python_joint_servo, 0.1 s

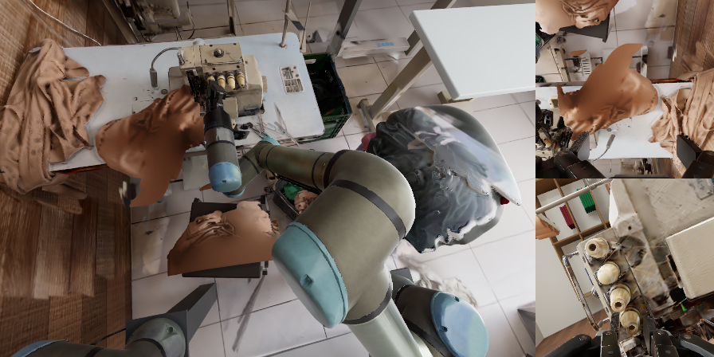R joints 125 -35 86 -224 -122 -62, 687 122 182, 99 5 -11, -12 39 -91, 27. L joints 73 -127 111 -103 -82 -14, 373 412 436, 49 0 -87, 0 100 0, 88. Camera 229 64 702, 29 -12 -95, -15 -99 8
right.servo_j([2.180, -0.607, 1.492, -3.912, -2.124, -1.084])
right.gripper.move(0.027)
left.servo_j([1.266, -2.215, 1.936, -1.799, -1.435, -0.247])
left.gripper.move(0.088)

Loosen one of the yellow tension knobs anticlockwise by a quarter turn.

right.servo_j([2.182, -0.605, 1.490, -3.917, -2.125, -0.903])
right.gripper.move(0.024)
